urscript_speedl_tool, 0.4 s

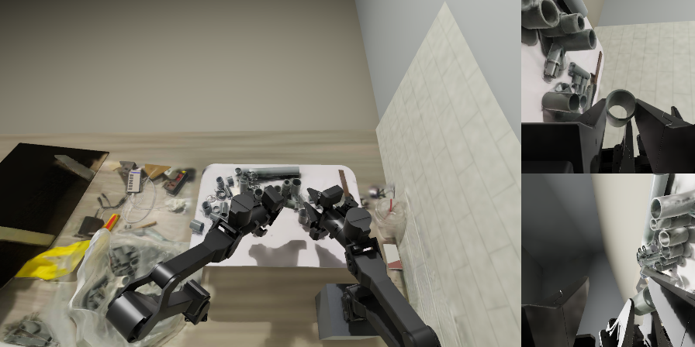R 130 736 389, -54 20 82, -9 95 -29, 54. L 55 765 386, 74 32 59, 28 -94 17, 22. Camera 914, -1 84 54, 100 2 0

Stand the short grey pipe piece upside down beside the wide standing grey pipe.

speedl(in_tool([-0.004, 0.002, 0.000, -0.03, -0.02, 0.00]), a=5) # right
rq_move(95) # right
speedl(in_tool([0.003, 0.013, -0.012, -0.08, -0.01, -0.22]), a=5) # left
rq_move(204) # left
